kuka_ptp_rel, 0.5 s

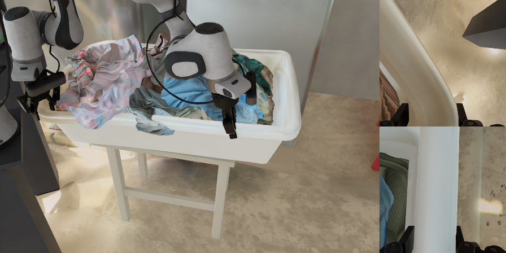R joints 8 55 -14 -103 32 170 -1, 669 -414 212, 25 -11 -96, -48 -88 -2, 46. L joints -45 43 -12 -137 77 175 -70, 116 -82 185, -5 -3 -100, -88 -47 6, 55. Camera 250 -1094 901, 28 70 -65, 93 -36 1

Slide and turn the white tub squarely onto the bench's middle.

R: PTP_REL {A1 -0.37, A2 -0.07, A3 0.39, A4 -0.33, A5 -0.43, A6 0.41, A7 0.17}
R: GRIP(8.7)
L: PTP_REL {A1 -0.56, A2 0.21, A3 0.54, A4 0.20, A5 0.08, A6 0.33, A7 -0.21}
L: GRIP(12.6)
